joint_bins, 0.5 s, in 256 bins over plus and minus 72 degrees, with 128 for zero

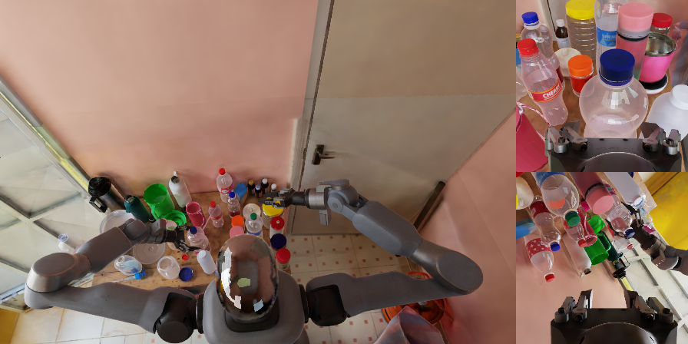R joints -66 -15 44 128 -56 30 18, 380 -68 434, 33 84 -42, -72 51 46, 44. L joints 95 24 -28 -108 -61 -12 40, 361 225 147, 11 -69 -71, -99 -16 0, 83. Camera -157 -23 1407, 56 -3 -83, -9 -100 -2

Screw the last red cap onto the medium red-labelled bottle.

128 128 128 128 128 128 128 112 94 132 148 126 120 131 144 209
